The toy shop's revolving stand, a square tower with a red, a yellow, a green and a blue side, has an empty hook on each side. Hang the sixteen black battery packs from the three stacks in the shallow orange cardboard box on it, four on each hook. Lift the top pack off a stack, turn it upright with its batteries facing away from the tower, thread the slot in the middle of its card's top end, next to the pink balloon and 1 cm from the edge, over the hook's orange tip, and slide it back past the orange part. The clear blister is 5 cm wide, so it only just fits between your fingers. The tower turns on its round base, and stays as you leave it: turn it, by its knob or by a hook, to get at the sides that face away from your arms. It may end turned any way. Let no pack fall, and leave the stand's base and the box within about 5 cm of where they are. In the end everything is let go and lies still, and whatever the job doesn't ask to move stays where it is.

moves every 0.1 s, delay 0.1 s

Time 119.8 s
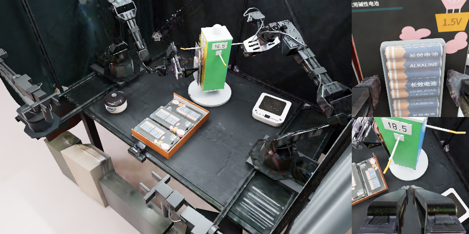C546 R571653483473580553411499455000 L524691522598500519519503402054

hold
L491501499
L482501497
L473502491501501505500
L468503486502503509500
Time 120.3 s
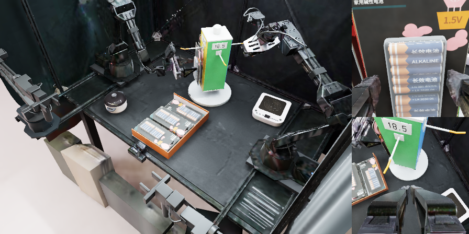C546 R571653483473580553411499455000 L521691522598500520520503402054

L469505479504505515500
L471508475505507519500
L473510469505508521500
L475509464503508521500
L476509461503508520500
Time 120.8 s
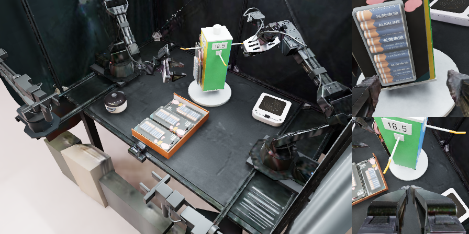C546 R571653483473580553411499455000 L510694512596523513510515402054

L477508459502508520500
L484505470501505514500
L485505470501505513500
L484506466502506515500
L485506470501506513500
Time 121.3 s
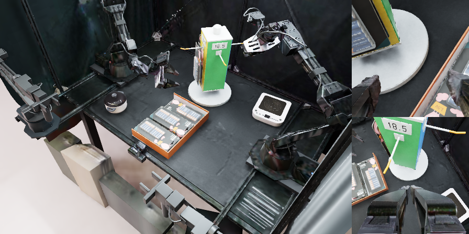C546 R571653483473580553411499455000 L502697499589546508498521402054

L484508467501506514500
L483509464502507516500
L485508468502506513500
L484508466501506513500
L483509463502507515500
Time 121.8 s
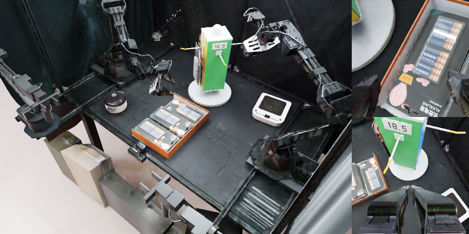C546 R571653483473580553411499455000 L497700487577563504486523404054

L486507468501506513500
L485506466501506514500
L483508463502507516500
L486506469501506513500
L485507467501507514500
